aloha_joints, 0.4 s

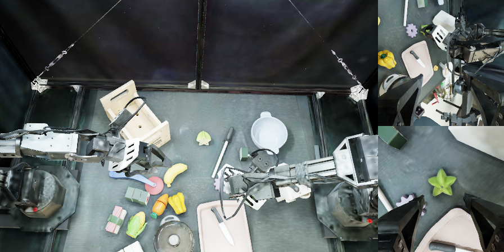R joints 0 14 24 -15 66 143, 42 -147 36, 24 -24 -94, -69 -72 1, 58. L joints 5 -29 39 -2 24 -82, 27 90 266, 5 -82 -57, -4 -58 82, 58. Camera -238 18 1021, 45 1 -89, 3 -100 0
[0.090, -0.507, 0.675, -0.039, 0.424, -1.436, 1.00, 0.006, 0.246, 0.414, -0.259, 1.156, 2.490, 1.00]

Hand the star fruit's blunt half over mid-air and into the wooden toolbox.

[0.090, -0.507, 0.675, -0.039, 0.424, -1.436, 1.00, -0.010, 0.276, 0.439, -0.267, 1.106, 2.491, 1.00]
